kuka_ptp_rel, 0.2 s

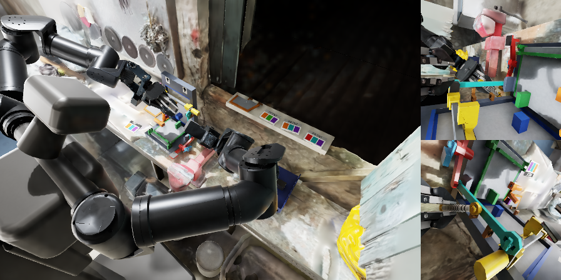R joints 87 -140 -53 -101 -41 -7 -2, 487 3 80, 35 79 -50, 82 0 57, 12. L joints 61 117 50 -123 -98 -12 21, 415 76 212, 19 -82 -54, 97 24 -1, 20. Camera 12 -461 824, 48 41 -77, 65 -76 0

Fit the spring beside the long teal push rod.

R: PTP_REL {A1 0.97, A2 -0.17, A3 -0.16, A4 1.38, A5 0.35, A6 -2.29, A7 -0.04}
R: GRIP(0.0)
L: GRIP(20.6)
